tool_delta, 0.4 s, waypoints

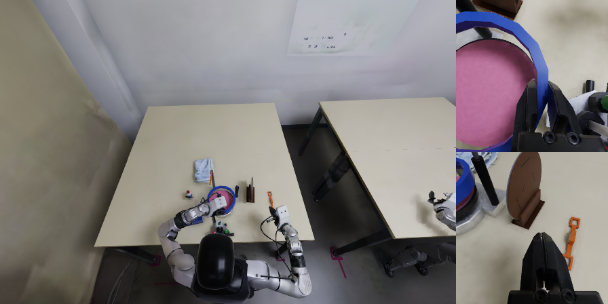R 208 939 353, -35 36 87, 93 2 37, 0. L -36 957 349, 65 73 22, 25 6 -97, 12. Camera 1072, -1 79 62, 100 2 0

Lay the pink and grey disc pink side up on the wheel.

L487504509500498498488
